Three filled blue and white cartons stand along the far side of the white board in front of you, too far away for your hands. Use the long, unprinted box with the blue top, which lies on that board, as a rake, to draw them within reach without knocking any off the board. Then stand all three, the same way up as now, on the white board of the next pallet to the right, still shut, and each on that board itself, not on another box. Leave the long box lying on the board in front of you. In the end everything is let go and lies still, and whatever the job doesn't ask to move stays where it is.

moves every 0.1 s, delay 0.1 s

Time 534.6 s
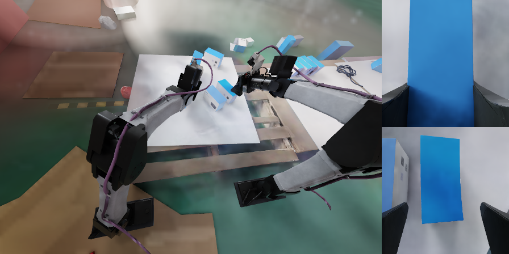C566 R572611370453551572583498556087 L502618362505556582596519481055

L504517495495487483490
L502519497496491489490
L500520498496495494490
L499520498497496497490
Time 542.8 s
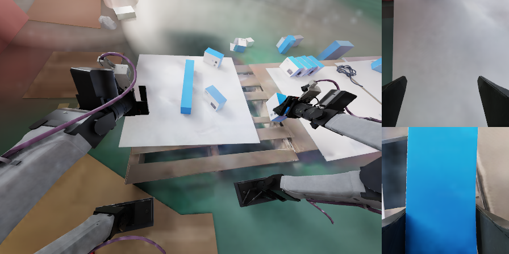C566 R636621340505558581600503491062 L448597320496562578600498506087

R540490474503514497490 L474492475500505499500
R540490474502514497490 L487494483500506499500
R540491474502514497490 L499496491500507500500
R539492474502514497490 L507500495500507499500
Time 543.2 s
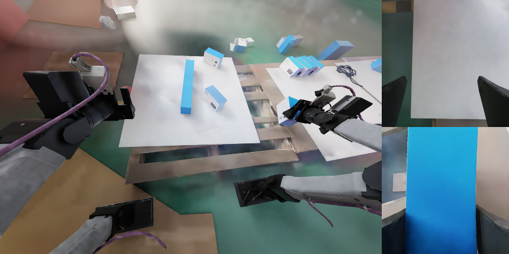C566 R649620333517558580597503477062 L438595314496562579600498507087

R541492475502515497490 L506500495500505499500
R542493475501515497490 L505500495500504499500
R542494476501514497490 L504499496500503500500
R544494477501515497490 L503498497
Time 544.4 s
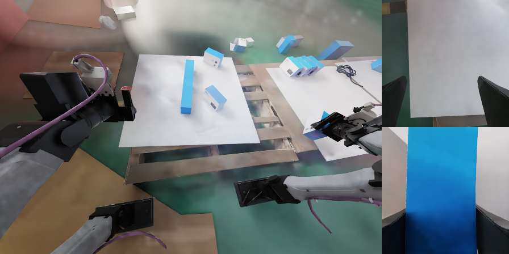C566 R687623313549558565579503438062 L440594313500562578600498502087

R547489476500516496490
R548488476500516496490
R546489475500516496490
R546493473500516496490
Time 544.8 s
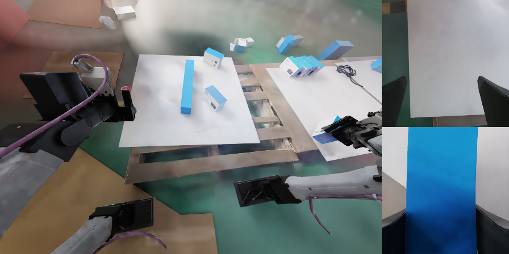C566 R702623307559558556568502427062 L440594313500562578600498502087

R544495473500515497490
R542496474500514497490
R531492480500511497490
R523496484500507496490
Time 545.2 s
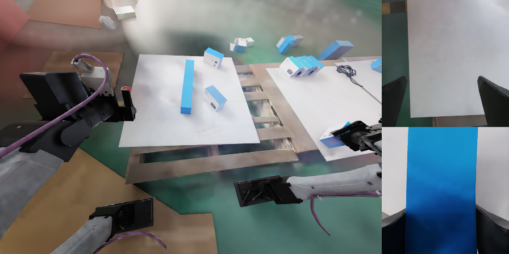C566 R712625302565558549559502420062 L440594313500562578600498502087

R518500488500505496490
R517504489500504497490
R516504488500503497490
R516499489500503496490
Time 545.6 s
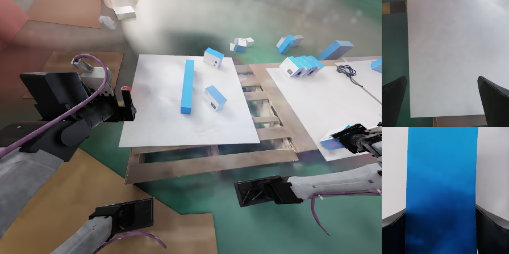C566 R715630299566559547556502417062 L440594313500562578600498502087

R515494490500503495490
R513495491500502496490
R513498490500502497490
R513500490500502497490
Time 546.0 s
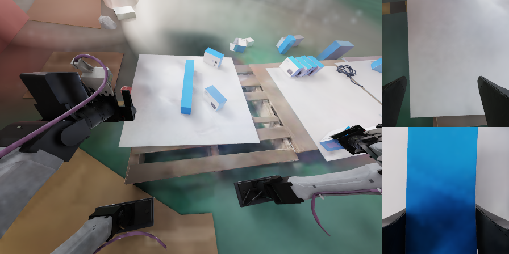C566 R717631299567557547556502417062 L440594313500562578600498502087

R511501489499502498490
R508501490
R506501490
R505501490
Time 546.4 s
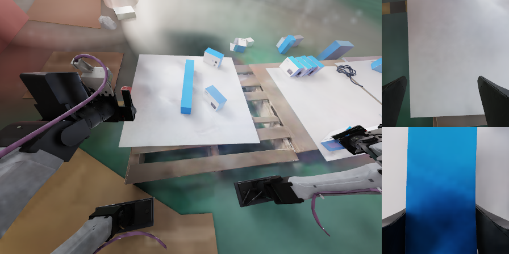C566 R719631299568556547555502417062 L440594313500562578600498502087

R505501490
R505501490
R505501490
R504501492
R502501495
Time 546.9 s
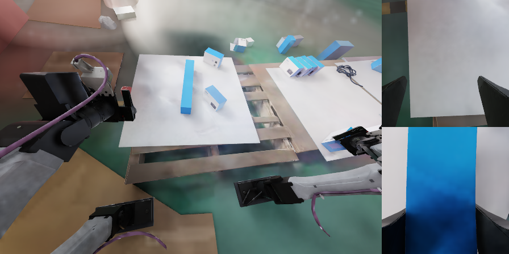C566 R720631298569556546555502416062 L440594313500562578600498502087

R501501497
R500501498
hold
hold
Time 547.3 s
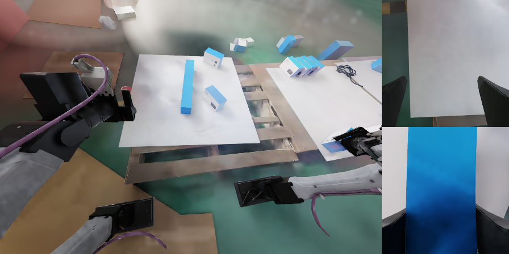C566 R720631297569556546555501417062 L440594313500562578600498502087

hold
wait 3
R500501499500501500525
R500501499500501500525
R499501500500500500522
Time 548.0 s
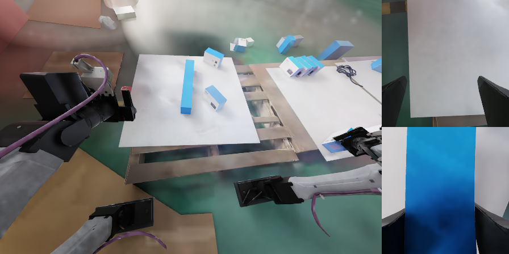C566 R721631296570556545554500416074 L440594313500562578600498502087

R498501503
R497501505
R497501505
R497501504
R489480499
R480458493
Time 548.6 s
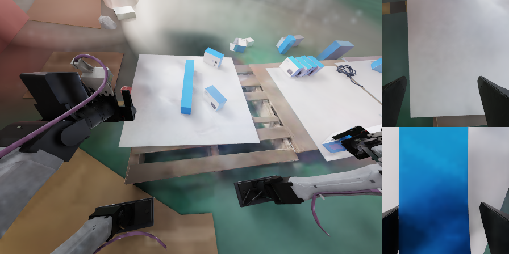C566 R721631295570556544553500415085 L440594313500562578600498502087

R471437490501497499500
R471416491503497494500
R466433500504493493500
R460462507503490495500
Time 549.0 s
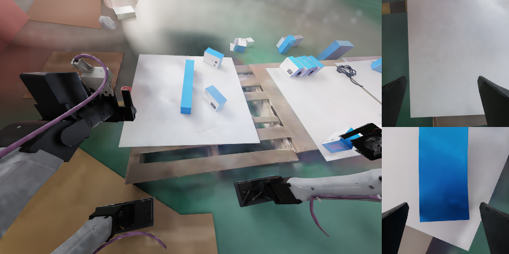C566 R713616292569558544554500416085 L440594313500562578600498502087

R456489512501488500500
R453497517501487501500
R451493522501485499500
R452487522502485498500
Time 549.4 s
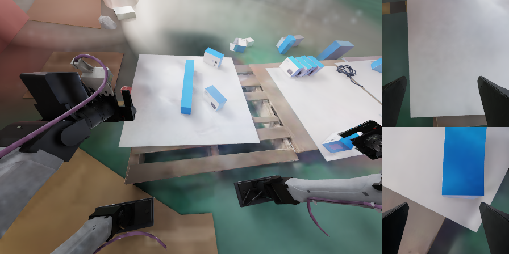C566 R701613294565558550561501421085 L440594313500562578600498502087

R454486522502485497500
R453487521503485497500
R454490520502486497500
R454490520502485497500
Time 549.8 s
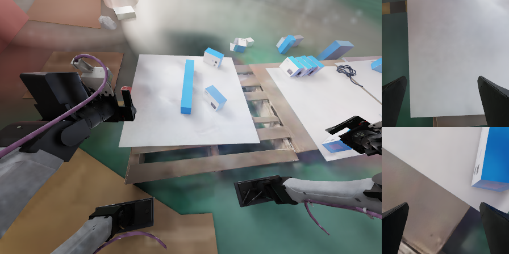C566 R686612301557557559572502430085 L440594313500562578600498502087

R453490520503485497500
R454491519503485498500
R453491519503485498500
R453492519502485498500
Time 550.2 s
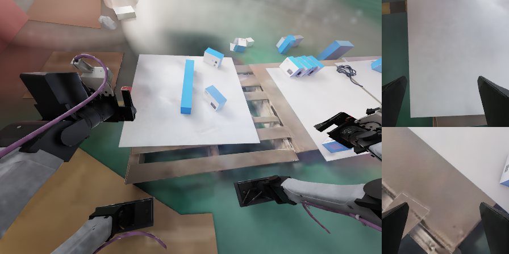C566 R675612306550556566579502439085 L440594313500562578600498502087

R453493518502485498500
R453493517502485498500
R451495516502485499500
R452495516502486499500
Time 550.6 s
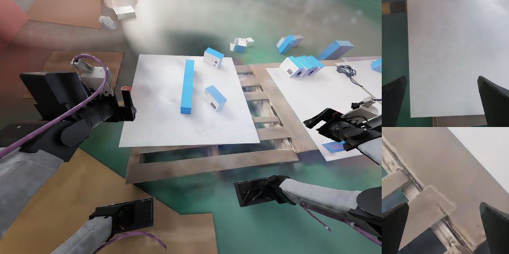C566 R661611312541554573587501451085 L440594313500562578600498502087

R452496515502486499500
R452497515501485500500
R454497514501486500500
R453497514501486500500
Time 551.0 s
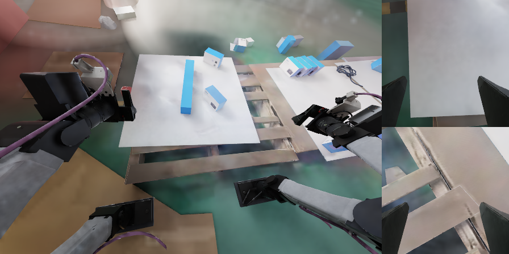C566 R648611318530554579593501464085 L440594313500562578600498502087

R451498513502486500500
R453498511502487500500
R455498511501487500500
R455497513502487499500
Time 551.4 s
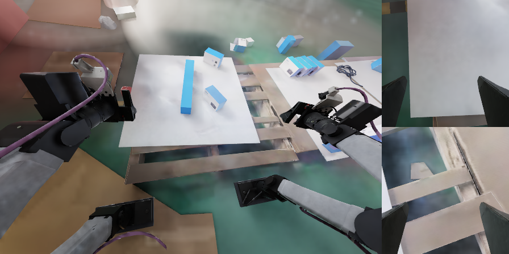C566 R633611324518553583598501479085 L440594313500562578600498502087

R457496512502488499500
R457497511502489500500
R458496511502489500500
R459497511502490500500
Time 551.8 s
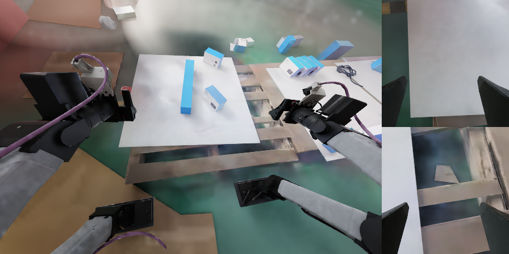C566 R619611330504553585600501494085 L440594313500562578600498502087

R459498511501490500500
R459500511501490500500
R460501512500490501500
R460500513500490501500
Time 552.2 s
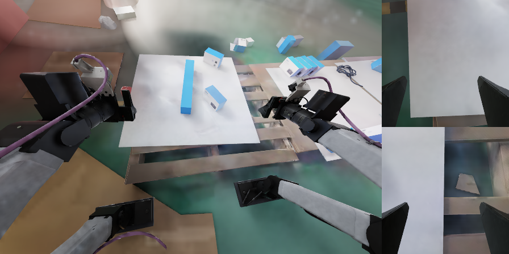C566 R603611335491552585599500510085 L440594313500562578600498502087

R460497515501490501500
R461491518503491500500
R461487520504491500500
R461487521504490500500
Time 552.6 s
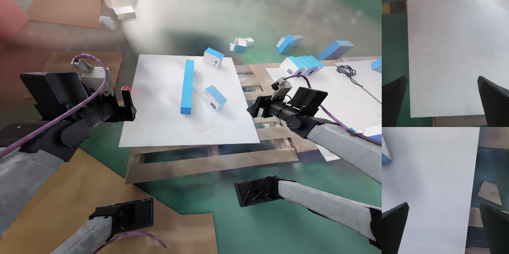C566 R591614338481553583598500522085 L440595313500562578600498502087

R462487520504490500500
R461488520503490500500
R459488520504490500500
R459487520504490501500
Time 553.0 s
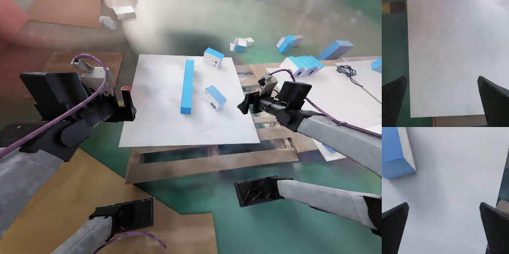C566 R578614343471553580594500534085 L440595313500562578600498502087

R459488519503490501500
R459488519503490500500
R461488518504491500500
R472488513504493500500
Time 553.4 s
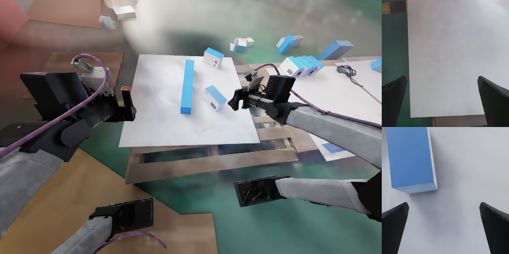C566 R565614348462552576590500544085 L440595313500562578600498502087

R477488512503494500500
R478487512503495501500
R477488511503494500500
R479491507503494500500
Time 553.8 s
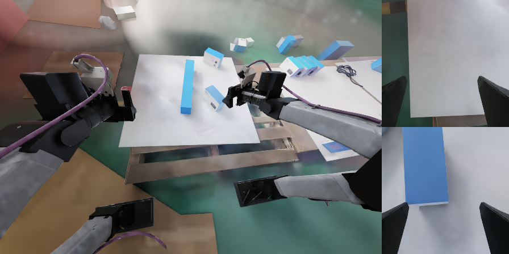C566 R559613352458552575587499549085 L440595313500562578600498502087

R482490506503495500500
R484490506503495500500
R484488507503495501500
R484488507503495501500
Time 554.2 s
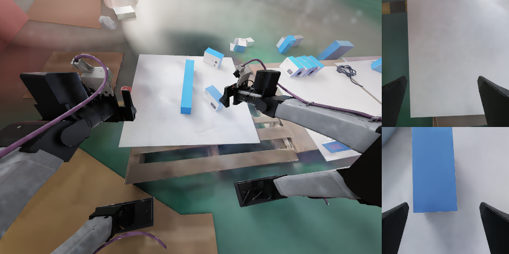C566 R555614353456552573586499552085 L440595313500562578600498502087

R483489506503495501500
R484489504502495501500
R487489503502496501500
R490489503502496501500
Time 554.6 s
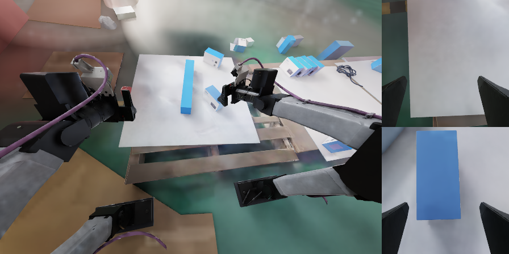C566 R552614355455551573585499553085 L440595313500562578600498502087

R491490501502496501500
R491491501502496500500
R491491500502497500500
R493492501502497500500
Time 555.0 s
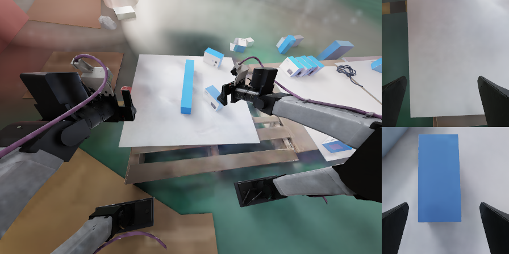C566 R551613355454551573584499554085 L440595313500562578600498502087

R496495500
R499496500
R499498500
R500498500
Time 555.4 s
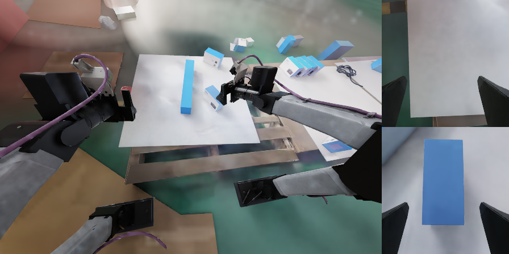C566 R550612355452550572583498556085 L440595313500562578600498502087

R500498500
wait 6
R497513504499500500500
R494526507497500500500
R493536508496500499500
R495534505495501499500
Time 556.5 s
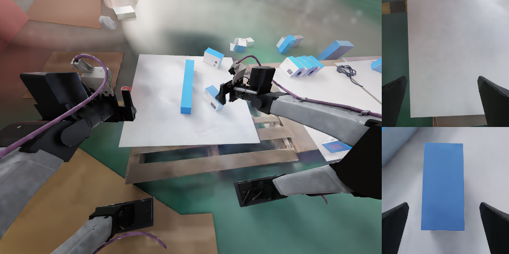C566 R548616357452551571582498557085 L440595313500562578600498502087

R496528504496501499500
R497524505497502499500
R498525506497502499500
R499524506497502499500
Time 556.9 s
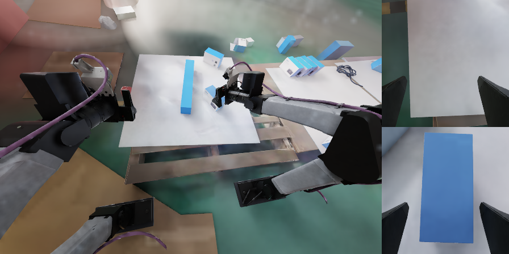C566 R546623358451553569581499558085 L440595313500562578600498502087

R500519505497503499500
R501516505498503500500
R501514505498503500500
R501516505498503500500
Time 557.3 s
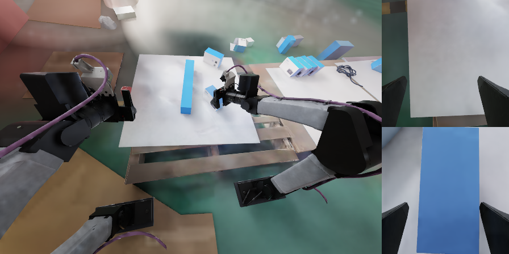C566 R545626359451554569581500558085 L440595313500562578600498502087

R501517505497503499500
R501515504497503499500
R501512503498503500500
R502510502498503500500
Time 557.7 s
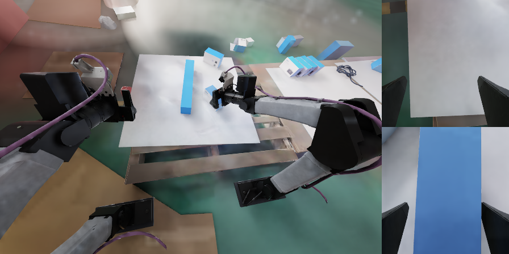C566 R545628360451555568581500559085 L440595313500562578600498502087

R503510501498503500500
R503510501498503500500
R503510501498503500500
R503508500498503500500
R502505500
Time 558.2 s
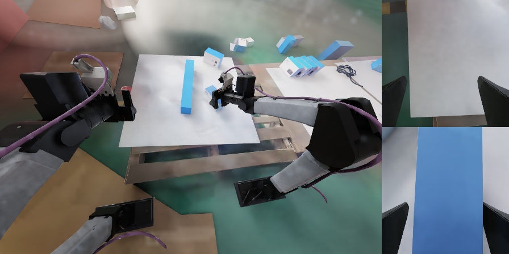C566 R545630360451555568582501558085 L440595313500562578600498502087

R502502500
R501502500
R501502499
R501502499
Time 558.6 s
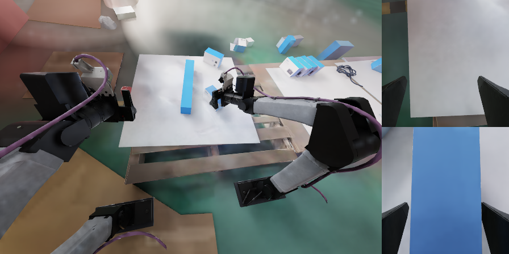C566 R545630360453555568583501556085 L440595313500562578600498502087

hold
hold
hold
R500502499
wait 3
R500501499500500499460
R501501499500500499460
R500501499500500499460
R500501498500499500460
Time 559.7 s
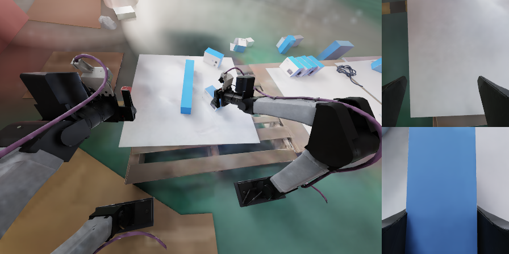C566 R546630360453555569583501556060 L440595313500562578600498502087

R500501498500499500460
R500501498500499500460
R508481489
R516461480499500500490
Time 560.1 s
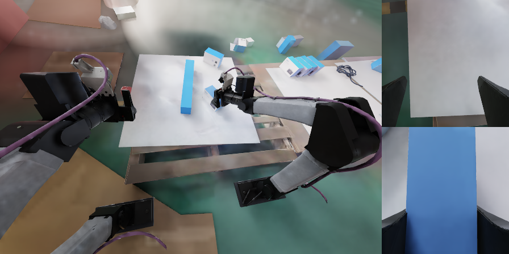C566 R546630360453556569583501556060 L440595313500562578600498502087

R529458478500504500490
R537458487505508502490
R540463496507509502490
R543471496505511501490
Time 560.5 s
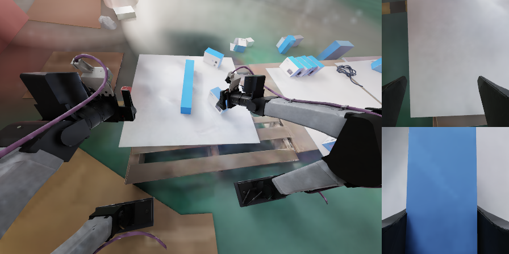C566 R555624352458559569586502551060 L440595313500562578600498502087

R544476497505512501490
R544478497505513501490
R546478497506514501490
R546477498506514501490
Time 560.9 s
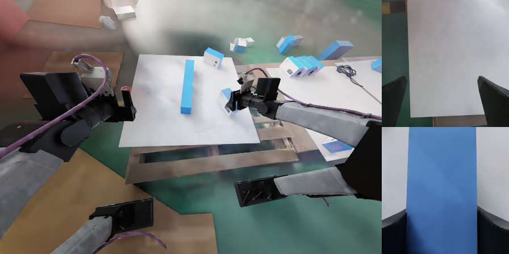C566 R567624350466560572591501542060 L440595313500562578600498502087

R545476499506514501490
R546476500507514501490
R546477498506515501490
R545479497506514501490
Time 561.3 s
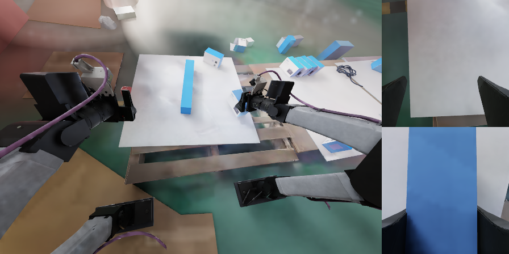C566 R584624348478561577596501527060 L440595313500562578600498502087

R546478498506515501490
R546479497506515501490
R545479497506514501490
R546479497506514500490
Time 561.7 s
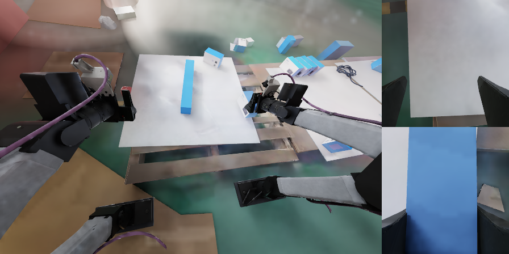C566 R596624346488561579599501514060 L440595313500562578600498502087

R547479497507514500490
R545479497507514500490
R545479496506514500490
R546479496506514499490
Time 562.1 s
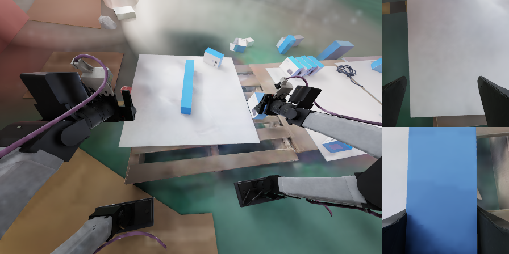C566 R611624344500560580600501500060 L440595313500562578600498502087

R546478497506514499490
R547478497506514499490
R548478498506514499490
R547478500506514499490
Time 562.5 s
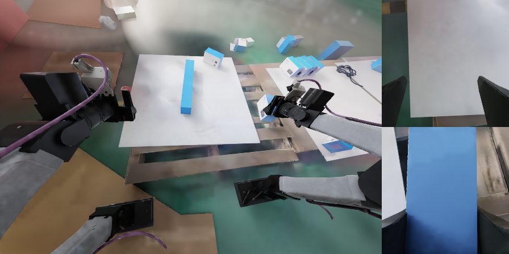C566 R624624341510561579599501486060 L440595313500562578600498502087

R549479502506514498490
R551479504506514498490
R551479504506514498490
R552477504507515497490
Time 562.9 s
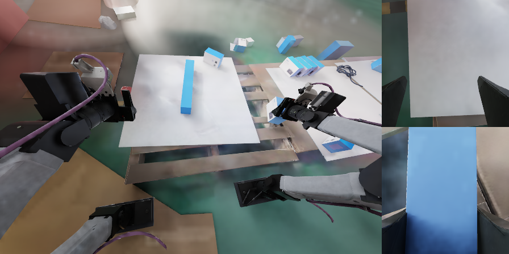C566 R637625338521561576596501473060 L440595313500562578600498502087

R553476504507515497490
R553477504507515497490
R554477503506515497490
R555477502506515497490
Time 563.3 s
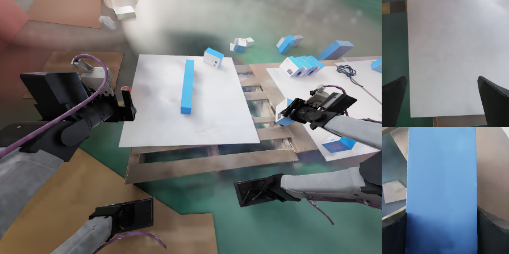C566 R651625336532561573591500460060 L440595313500562578600498502087

R554477502506515497490
R554478500506515497490
R554479499505516497490
R554479499505515497490
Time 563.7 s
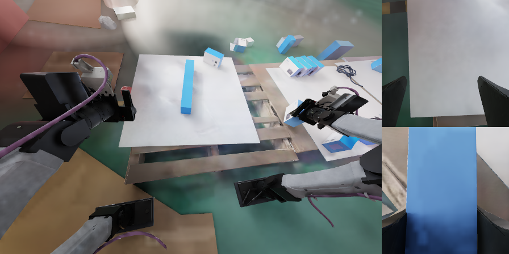C566 R667625334543560567584500446060 L440595313500562578600498502087

R555479498505516496490
R556479498505516496490
R554480497504516497490
R555479496504516497490
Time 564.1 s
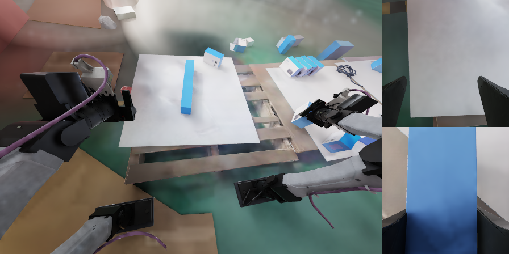C566 R680625333551560561577500436060 L440595313500562578600498502087

R556478495505516496490
R555478495505516496490
R555481494504516496490
R555483495504515496490
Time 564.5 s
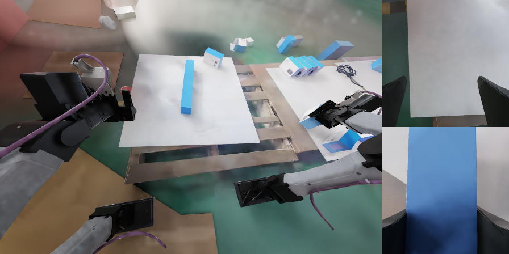C566 R694626331559560553567499426060 L440595313500562578600498502087

R552484495504514496490
R540482495504511496490
R531486496505508495490
R525490499505505495490
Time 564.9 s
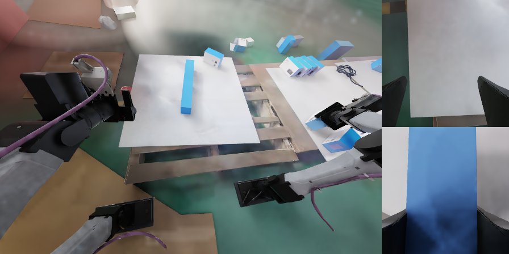C566 R705628329565561546559499419060 L440595313500562578600498502087

R524493500505504496490
R522494499504504496490
R522491499504504496490
R520493499503503497490
